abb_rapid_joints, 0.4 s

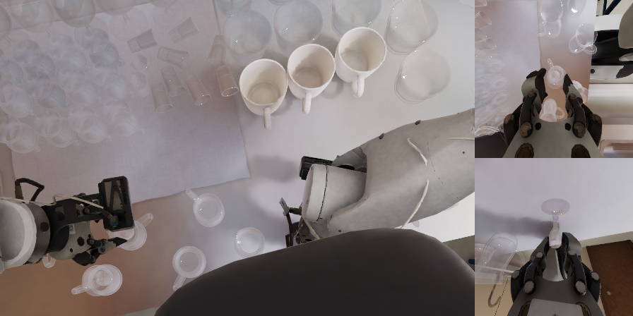R joints 20 -62 -52 -120 110 40 -15, 205 -120 20, -18 8 -98, -36 -93 -1, 22. L joints 40 -15 -28 -121 33 -45 -39, 291 187 134, 0 -54 -84, -100 0 0, 30. Camera 189 18 971, 20 -4 -98, -21 -98 0
T_ROB_R: MoveAbsJ [19.6,-62.3,-51.9,-120.1,110.0,40.0,-15.5], vmax, fine, tool0;
T_ROB_R: g_MoveTo 22.4;
T_ROB_L: MoveAbsJ [39.5,-14.8,-27.6,-120.8,32.5,-45.1,-39.0], vmax, fine, tool0;
T_ROB_L: g_MoveTo 30.1;

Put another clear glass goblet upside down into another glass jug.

T_ROB_R: MoveAbsJ [26.4,-62.2,-52.6,-123.6,110.7,41.1,-12.1], vmax, fine, tool0;
T_ROB_R: g_MoveTo 0.0;
T_ROB_L: MoveAbsJ [42.5,-17.0,-26.3,-118.2,38.1,-44.3,-35.2], vmax, fine, tool0;
T_ROB_L: g_MoveTo 0.0;
